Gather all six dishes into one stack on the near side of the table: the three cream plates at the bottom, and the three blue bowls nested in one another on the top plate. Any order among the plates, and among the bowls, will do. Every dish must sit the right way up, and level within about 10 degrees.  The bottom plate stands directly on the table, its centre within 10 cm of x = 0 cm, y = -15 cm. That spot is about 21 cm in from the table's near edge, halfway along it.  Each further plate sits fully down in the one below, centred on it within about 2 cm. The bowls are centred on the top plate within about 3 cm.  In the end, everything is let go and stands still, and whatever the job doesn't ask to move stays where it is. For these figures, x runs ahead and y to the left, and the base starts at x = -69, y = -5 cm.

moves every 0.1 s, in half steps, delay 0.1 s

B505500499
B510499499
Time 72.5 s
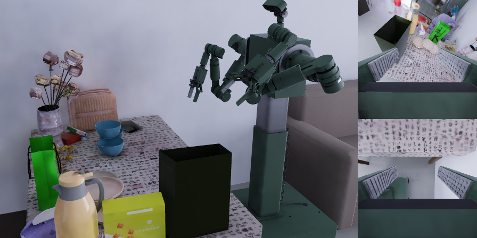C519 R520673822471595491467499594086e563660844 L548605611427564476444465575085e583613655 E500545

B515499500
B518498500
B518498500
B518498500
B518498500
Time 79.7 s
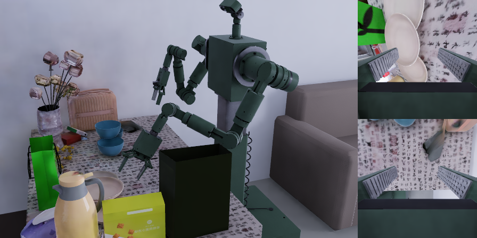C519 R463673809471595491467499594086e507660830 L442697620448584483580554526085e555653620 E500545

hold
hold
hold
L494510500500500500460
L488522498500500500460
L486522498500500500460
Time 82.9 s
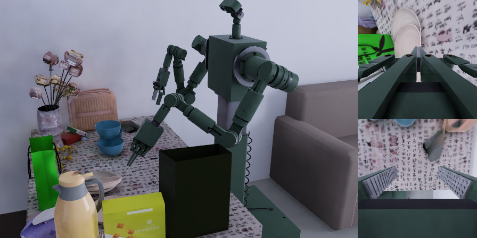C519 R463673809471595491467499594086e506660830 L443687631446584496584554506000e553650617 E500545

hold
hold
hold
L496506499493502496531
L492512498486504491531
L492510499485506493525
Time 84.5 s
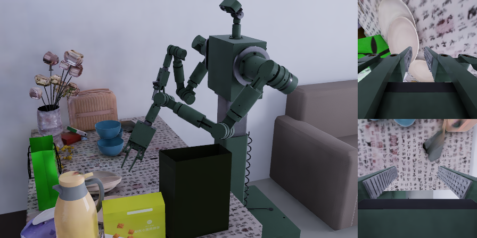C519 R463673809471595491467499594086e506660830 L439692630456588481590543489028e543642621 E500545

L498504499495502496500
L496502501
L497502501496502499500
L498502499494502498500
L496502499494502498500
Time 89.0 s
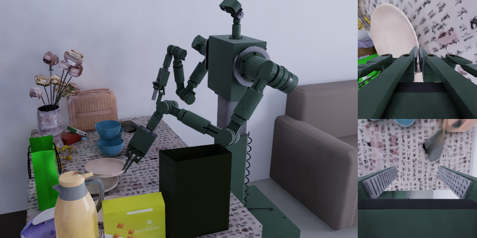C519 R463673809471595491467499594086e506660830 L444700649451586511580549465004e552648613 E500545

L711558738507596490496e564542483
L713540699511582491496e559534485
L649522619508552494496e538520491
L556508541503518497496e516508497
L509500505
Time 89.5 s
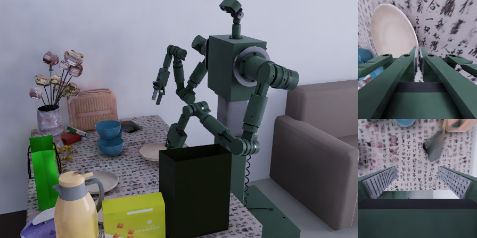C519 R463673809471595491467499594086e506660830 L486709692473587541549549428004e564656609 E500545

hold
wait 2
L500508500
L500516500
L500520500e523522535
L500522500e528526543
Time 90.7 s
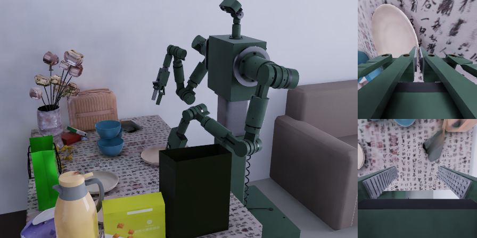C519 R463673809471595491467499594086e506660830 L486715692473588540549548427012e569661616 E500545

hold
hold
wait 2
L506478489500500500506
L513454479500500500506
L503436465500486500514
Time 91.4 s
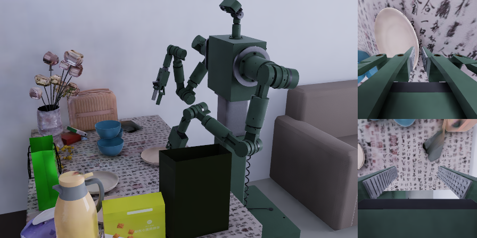C519 R463673809471595491467499594086e506660830 L488710689473587540549549427018e569661616 E500545

L492424453500472500512e501506521
L493456475500484500509e505506523
L498490499
hold
hold
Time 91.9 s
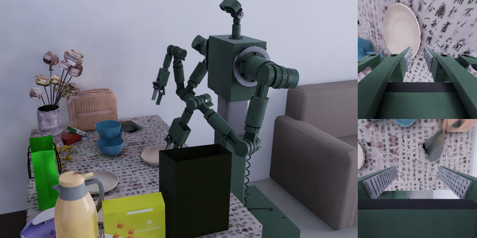C519 R463673809471595491467499594086e506660830 L486700683469588537557548434028e568660617 E500545

hold
L486504491500496500500e499498497
L447512468499484502500e485492493
L403520437497470501500e471482486
L373522405497460501500e457472484
L356516380501456504500e454468481
L356512366502454507500e454464481
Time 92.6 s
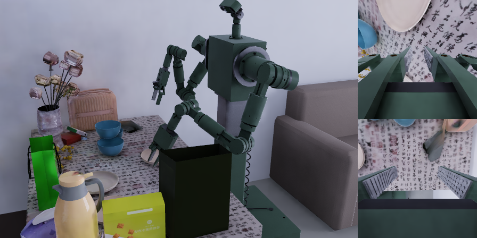C519 R463673809471595491467499594086e506660830 L458705663457587525574549454028e561655614 E500545

L370504363502454507500e456462481
L393498375504458506500e459464485
L421496401505468504500e468470488
L456496440503482503500e481482494
L486496479501494503500e494494498
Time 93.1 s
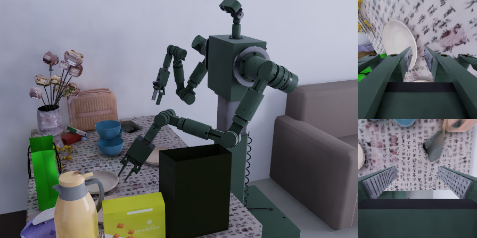C519 R463673809471595491467499594086e506660830 L432706634447584512582554482028e552648611 E500545

hold
hold
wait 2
L493510502500500500496
L487520502
L487522502
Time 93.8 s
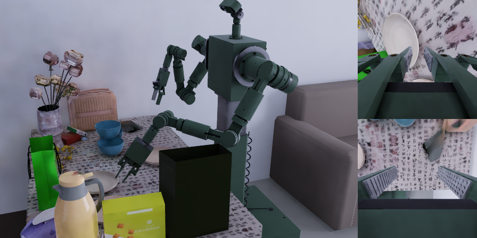C519 R463673809471595491467499594086e506660830 L431708634447584512582555483026e551647611 E500545

L489520503
L486518504
L486520504
L489518503500500500490
L489516503500500500490
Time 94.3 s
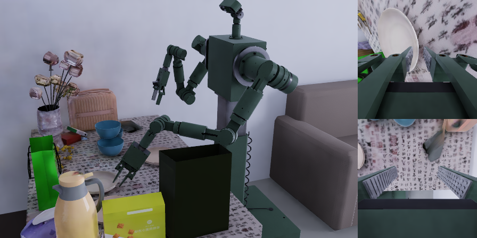C519 R463673809471595491467499594086e506660830 L427714634447584512582555483021e549646613 E500545

L491510501500500500488
L496506501500500500495
L497502501500500500487
L500500500500500500491
hold
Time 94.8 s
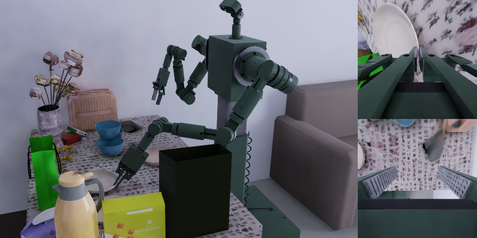C519 R463673809471595491467499594086e506660830 L426716635447584512582555483004e547645614 E500545

hold
hold
L500478500
L500456500
L512436516500514500496
L526424529500528500496
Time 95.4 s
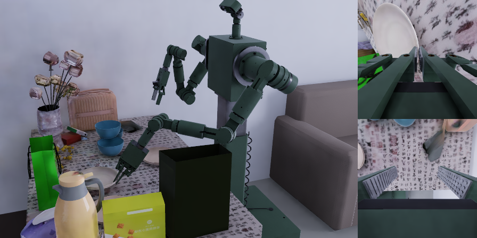C519 R463673809471595491467499594086e506660830 L428707637448584514581554478004e547644612 E500545

L539426542500530500496
L550430554500530500496
L554434560499530502496
L558438561499530502496
L531466533500518500496
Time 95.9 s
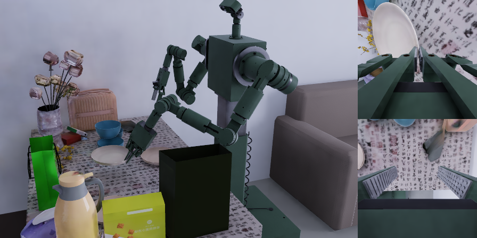C519 R463673809471595491467499594086e506660830 L442688652454584529571554455004e548643607 E500545

L503492503
hold
hold
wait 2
L547532555495518496496e512520523
L654588667487562487496e536560570
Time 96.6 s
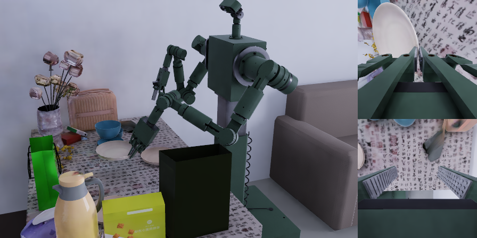C519 R463673809471595491467499594086e506660830 L447690657458585531568552448004e550645609 E500545

L728600731486590485496e557578604
L683556676494568492496e551556584
L574516570501526496496e523522535
L513502511
hold
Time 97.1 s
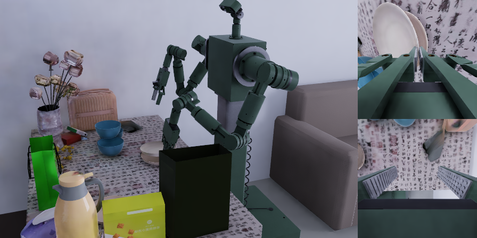C519 R463673809471595491467499594086e506660830 L482703691481590540539544419004e558656623 E500545

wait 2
L499508502
L499516502
L500520500
L501522498
L501516498
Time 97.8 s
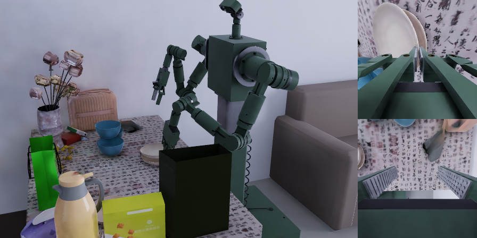C519 R463673809471595491467499594086e506660830 L482708691481590540539544419004e559657623 E500545

L500510500
L500504500502500501528
L500502500502500501528
L500502500500500500523
L502500501500500500506
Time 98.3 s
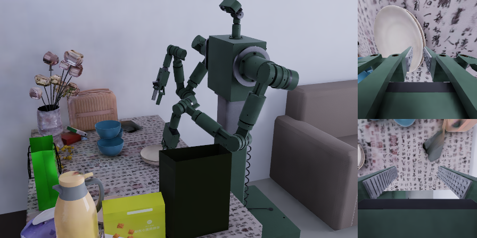C519 R463673809471595491467499594086e506660830 L482709691481589541539545420030e560657623 E500545

hold
hold
hold
L506476489
L509452478
L504436461500486500500
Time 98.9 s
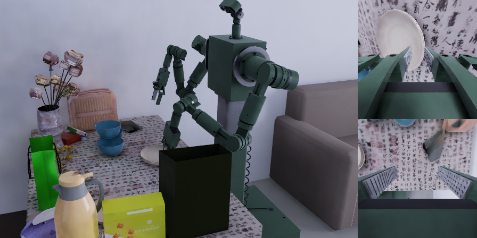C519 R463673809471595491467499594086e506660830 L483704689481589541539545420030e560657622 E500545

L502428448500472500500
L501460471499484502500
L499492496
hold
hold
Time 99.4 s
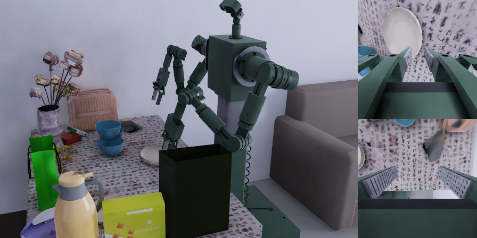C519 R463673809471595491467499594086e506660830 L483695682476589538548545425030e561657619 E500545

L488502484500492500500e503500497
L456512440503470499500e510504489
L423522381506448500500e522506478
L408530323505430504500e531508470
L412536276503418505500e534508467
L432534247503416505500e534506467
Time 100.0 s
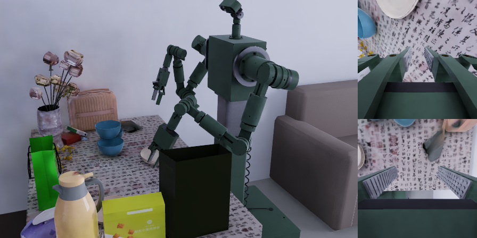C519 R463673809471595491467499594086e506660830 L463701643456587522579549464030e567658614 E500545

L462528240500420506500e533504469
L489520259498432508500e532504472
L507512309498448508500e526502479
L511506386499470504500e516500488
L506502462499490502500e503500497
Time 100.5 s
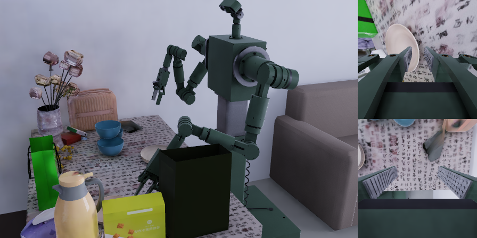C519 R463673809471595491467499594086e506660830 L459706587446584493583554511030e574659608 E500545

L499498496
hold
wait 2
L494510498500500500495
L488520498500500500495
L486522498
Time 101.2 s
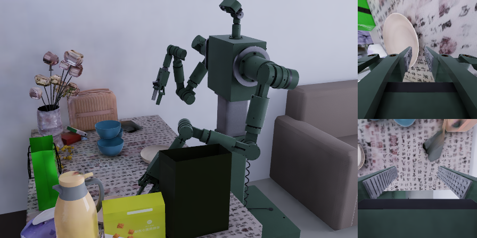C519 R463673809471595491467499594086e506660830 L457708586446584493583555512026e574659608 E500545

L486520498
L486520498
L486520498
L494510500
L494510500498500499490
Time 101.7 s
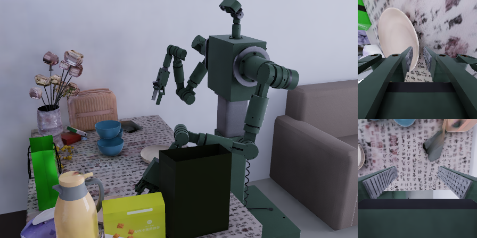C519 R463673809471595491467499594086e506660830 L454713586446584493583555512025e572659608 E500545

L490516499500500500490
L492510499500500500487
L496506499500500500495
L498502499500500500487
L500500500500500500492
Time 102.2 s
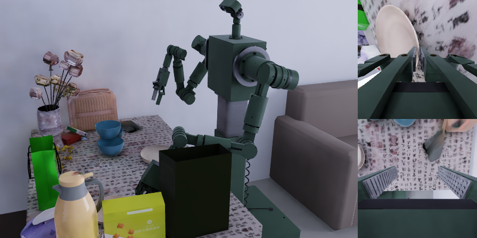C519 R463673809471595491467499594086e506660830 L452715586446584492583555512004e571659608 E500545

hold
hold
hold
L500478500
L500456500
L505436518
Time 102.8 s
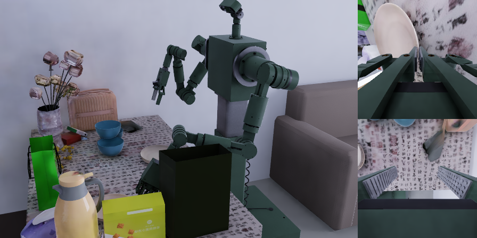C519 R463673809471595491467499594086e506660830 L453711586446584493583554512004e571658608 E500545

L511424537
L505456523
L499490504
hold
hold
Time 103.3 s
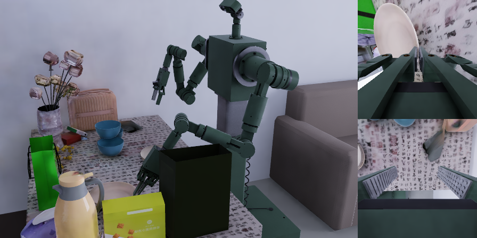C519 R463673809471595491467499594086e506660830 L454701590446584493583555512004e569658609 E500545

L494498519501506498496e494498500
L486496569501522498496e487494500
L481492630501540498496e484494503
L487490683499554496496e475490507
L506486716499568497496e470488507
L533488731499576497496e470488509
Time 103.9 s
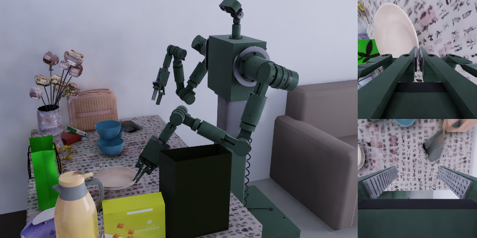C519 R463673809471595491467499594086e506660830 L452699631450585516581552475004e563655610 E500545

L561492730497576495496e465484512
L584494710496576494496e464482514
L599498677496572494496e469484513
L598502639495560496496e475486511
L581502595497544497496e482490509
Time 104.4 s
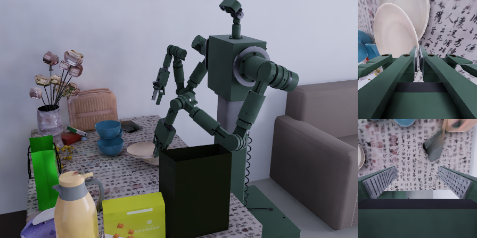C519 R463673809471595491467499594086e506660830 L476699684475589539548546426004e556652613 E500545

L549502551499526497496e490494505
L515500518498510499496e495496503
hold
hold
hold
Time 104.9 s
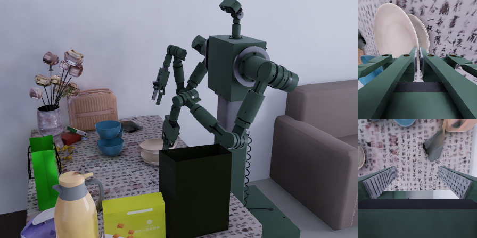C519 R463673809471595491467499594086e506660830 L482699691481589541539545420004e554652615 E500545

hold
L502512501
L502524501
L500528500
L500526500e519518519
L503522499e520520523
L503516503
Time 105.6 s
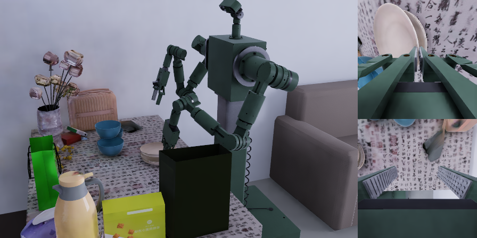C519 R463673809471595491467499594086e506660830 L482706691481589541539545420004e557654616 E500545

L500510500
L500504500500500500529
L500502500500500500529
L500500500500500500523
L500500500500500500506
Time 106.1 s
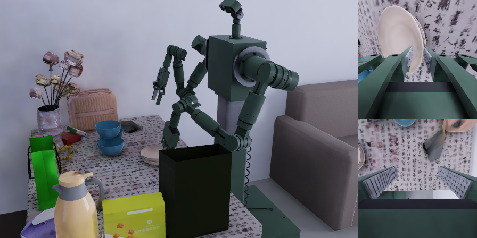C519 R463673809471595491467499594086e506660830 L482707691481589541539545420030e558655617 E500545

hold
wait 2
L506476489
L511454478
L510438461e498494487
L513428447e497490478
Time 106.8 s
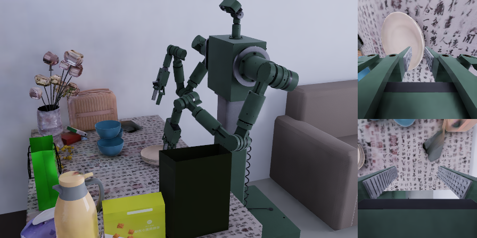C519 R463673809471595491467499594086e506660830 L484698686482589541539545420030e557653614 E500545

L511428434
L508430423
L507434418
L508438416
L505466453
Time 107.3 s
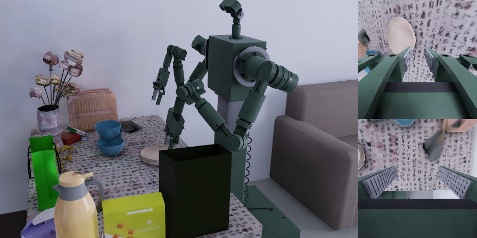C519 R463673809471595491467499594086e506660830 L488679665482589541539545420030e556649605 E500545

L499492491
hold
hold
R497500497500502500500e497498497
R486500485497508497500e490496493
R469500471493516496500e482490486
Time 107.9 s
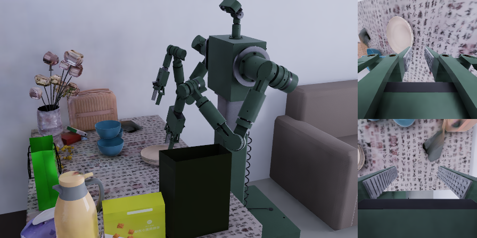C519 R461673807471595491470500595086e505659829 L488679664481589541539545420030e556648602 E500545

R456500461491522495500e475488479
R449502450490528491500e467482473
R441502441489534490500e462476469
R433500434489538490500e458472466
R430502429489542488500e455468463
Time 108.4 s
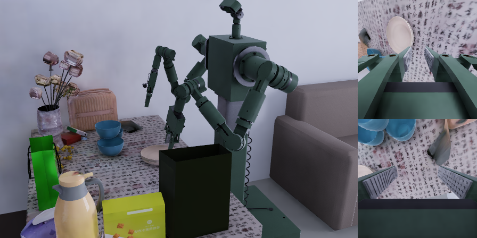C519 R446674792476596489501512599086e496654822 L488678664481589541539545420030e556648602 E500545

R431500427489544488500e456464461
R432500430489544488500e456460461
R433500432491546489500e458458461
R439500436491546489500e460454462
R443498442493544489500e465454464
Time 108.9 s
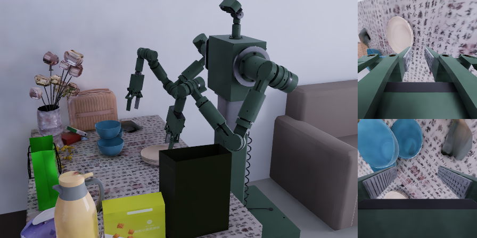C519 R427675773482598488546519586086e485643812 L488678664481589541539545420030e556648602 E500545

R449498448495542490500e467454466
R455498456494538492500e474458471
R463498465496532492500e479464474
R473498472497526495500e483468480
R481498481499520497500e490478486
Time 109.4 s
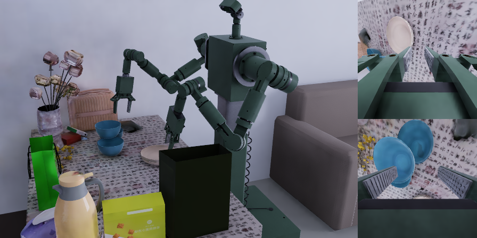C519 R416674762486598489575518564086e478634804 L488678664481589541539545420030e556648602 E500545

R489500490499510497500e494486492
R495500496e497494497
R500498500
hold
hold
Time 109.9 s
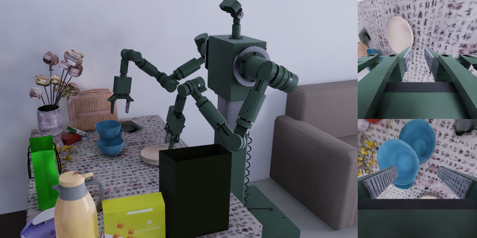C519 R414674760486598489577518561086e477631803 L488678664481589541539545420030e556648602 E500545

hold
R498512499500502500460
R498524499500502500460
R500528500500500500460
R498526499500498500474
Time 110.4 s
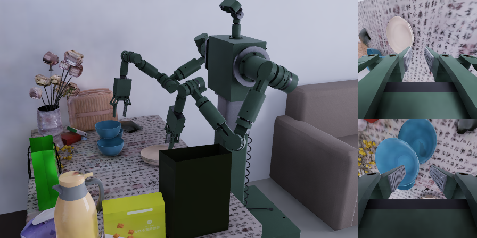C519 R414678760486598489578518560037e478633803 L488678664481589541539545420030e556648602 E500545

R497526501500500500494
R497526501
R498526499
R500516500
R500512500503498499489
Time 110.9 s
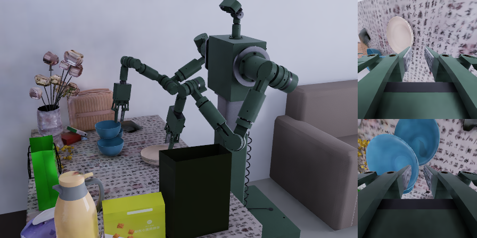C519 R413685760486598489578518560029e480636804 L488678664481589541539545420030e556648602 E500545

R497518497502498501489
R499512497500500500484
R500508500500500500494
R498504499500500500486
R502500501500500500490
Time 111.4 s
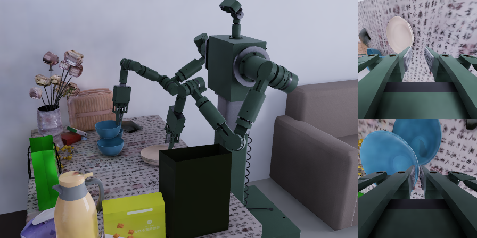C519 R413688760486599490578517560003e480636804 L488678664481589541539545420030e556648602 E500545

hold
hold
hold
R500478500
R500456500
R516436490500486500498
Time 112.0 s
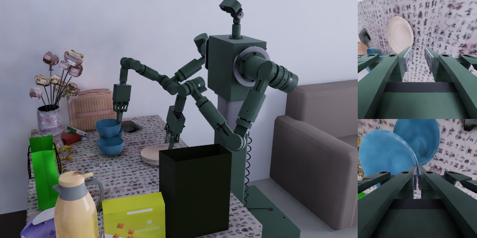C519 R413683760486599490578517560003e479635804 L488678664481589541539545420030e556648602 E500545

R534424479500472500498
R519456485499484502498
R501490496
hold
hold
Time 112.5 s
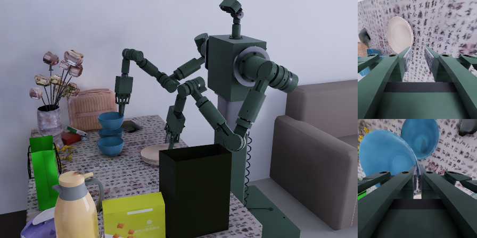C519 R417673757487598488570518569003e478632802 L488678664481589541539545420030e556648602 E500545

R507504490500492500498e502502501
R529514463501472503498e508512502
R561528434502448507498e517522506
R599544414503430505498e525532506
R633556406504420501498e528534505
R658564412503418499498e530534505
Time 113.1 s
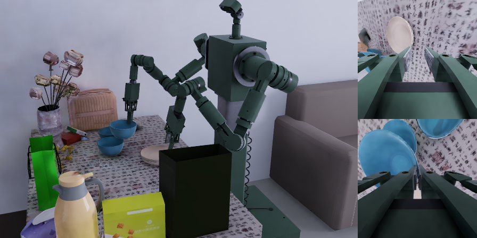C519 R439683738492598484523518596003e482637803 L488678664481589541539545420030e556648602 E500545

R666564434501424496498e532534506
R644552456500438494498e526526504
R591530479500462494498e514514502
R533510496501488498498e504504499
R504502499
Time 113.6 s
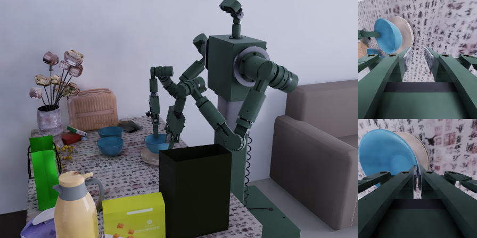C519 R469694727504598483478518596003e488643804 L488678664481589541539545420030e556648602 E500545

hold
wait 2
R500510500
R500522500
R502524501
R502522501
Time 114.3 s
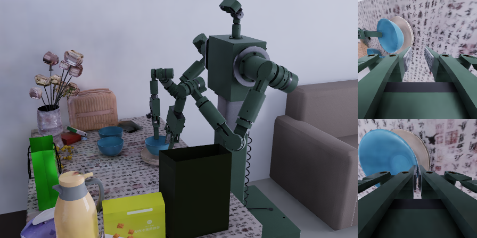C519 R469697727503598483478518596003e488644805 L488678664481589541539545420030e556648602 E500545

R500516500
R500510500
R500504500500500500520
R500502500500500500520
R500500500500500500517
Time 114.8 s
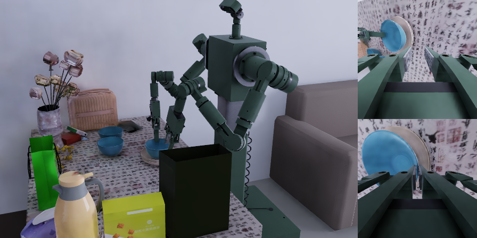C519 R469700727503598483478518596017e489645805 L488678664481589541539545420030e556648602 E500545

R499500502500498500505
hold
hold
hold
R501474504500500500507
R499448508500500500507
